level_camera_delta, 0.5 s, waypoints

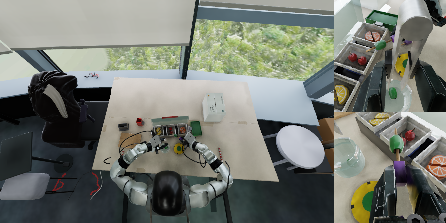R 83 959 250, -71 51 48, 58 5 81, 13. L -19 892 213, 83 43 35, 41 -7 -91, 28. Camera 1050, -1 90 43, 100 1 0

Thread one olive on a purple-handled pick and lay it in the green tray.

R552498528495546500487 L502518501499470500498
